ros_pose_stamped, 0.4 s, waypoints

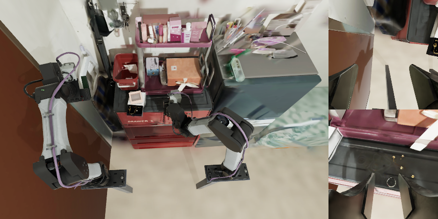R 369 -38 56, 93 18 -33, 18 -98 -3, 39. L 327 380 234, 63 6 -78, 9 -100 0, 86. Camera -122 24 923, 47 -3 -88, -5 -100 1
right_pose: {position: {x: 0.3695, y: -0.0380, z: 0.0557}, orientation: {x: -0.811, y: -0.067, z: -0.577, w: 0.065}}
right_gripper: {position: 0.0392}
left_pose: {position: {x: 0.3267, y: 0.3800, z: 0.2340}, orientation: {x: -0.942, y: -0.044, z: -0.333, w: 0.017}}
left_gripper: {position: 0.0857}

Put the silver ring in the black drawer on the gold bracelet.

right_pose: {position: {x: 0.3748, y: -0.0458, z: 0.0437}, orientation: {x: -0.814, y: -0.067, z: -0.574, w: 0.061}}
right_gripper: {position: 0.0383}
left_pose: {position: {x: 0.3269, y: 0.3802, z: 0.2340}, orientation: {x: -0.942, y: -0.045, z: -0.332, w: 0.016}}
left_gripper: {position: 0.0866}
